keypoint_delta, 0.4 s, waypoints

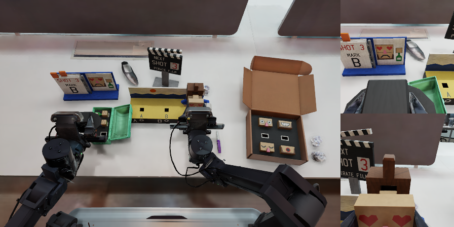R 95 688 383, 2 4 100, 100 -3 -2, 50. L -256 644 309, 1 31 95, 100 -4 0, 36. Camera 876, 1 89 46, 100 -1 0

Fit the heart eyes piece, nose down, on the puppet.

R500500521541504498458507500 L500500500493500500506500500
